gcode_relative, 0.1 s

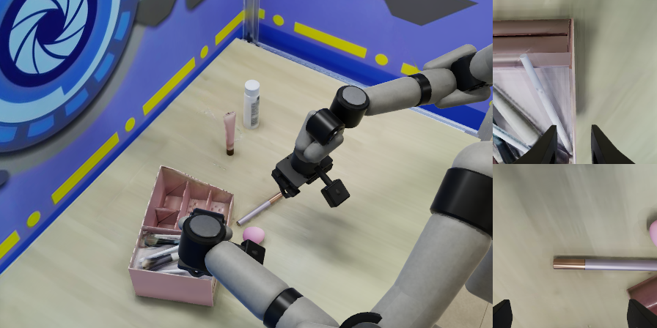R 403 17 132, 14 -7 -99, 32 95 -2, 65. L 464 301 158, 15 6 -99, -36 93 0, 21. Camera 119 726 1133, 31 -55 -78, -86 -51 1

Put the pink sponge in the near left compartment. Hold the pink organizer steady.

T1 G91 G1 X9.3 Y22.0 Z-10.7 A-0.4 B-1.1 C-1.2 S66.7
T2 G91 G1 X1.4 Y1.6 Z-1.3 A0.0 B-0.1 C0.4 S20.9
